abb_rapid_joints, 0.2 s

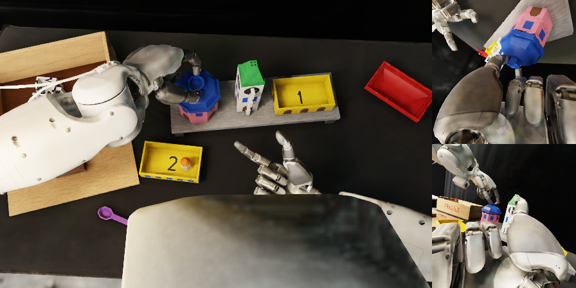R joints 58 -50 -13 100 41 19 9, 375 -28 134, 46 67 59, 3 -67 74, 92, tips -69 -37 200, -70 -147 200, -28 -75 100, -8 -78 93, 10 -86 82. L joints 78 -54 1 101 -79 -3 -25, 494 96 150, 9 -49 -87, 99 15 1, 30, tips -47 77 195, -47 117 196, -26 77 97, -6 79 93, 13 86 84. Camera 175 37 783, 30 2 -96, 6 -100 0
T_ROB_R: MoveAbsJ [58.3,-49.8,-12.8,99.5,41.0,19.0,9.5], vmax, fine, tool0;
T_ROB_R: g_MoveTo 92.2;
T_ROB_R: Set_thumb [-68.6,-36.9,200.1];
T_ROB_R: Set_index [-70.1,-147.0,200.3];
T_ROB_R: Set_middle [-28.3,-74.8,99.6];
T_ROB_R: Set_ring [-8.3,-77.8,93.4];
T_ROB_R: Set_little [9.9,-85.7,81.7];
T_ROB_L: MoveAbsJ [78.0,-53.8,0.9,101.5,-79.3,-2.7,-25.0], vmax, fine, tool0;
T_ROB_L: g_MoveTo 29.9;
T_ROB_L: Set_thumb [-47.4,76.6,195.2];
T_ROB_L: Set_index [-46.5,117.2,196.3];
T_ROB_L: Set_middle [-26.0,77.3,97.3];
T_ROB_L: Set_ring [-5.5,79.4,93.1];
T_ROB_L: Set_little [13.1,86.4,83.9];

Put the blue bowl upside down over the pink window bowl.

T_ROB_R: g_MoveTo 95.0;
T_ROB_R: Set_thumb [-68.5,-37.2,200.2];
T_ROB_R: Set_index [-70.0,-147.0,200.3];
T_ROB_L: MoveAbsJ [77.7,-53.6,0.7,101.0,-79.6,-3.0,-24.6], vmax, fine, tool0;
T_ROB_L: g_MoveTo 0.0;
T_ROB_L: Set_index [-46.5,117.1,196.3];
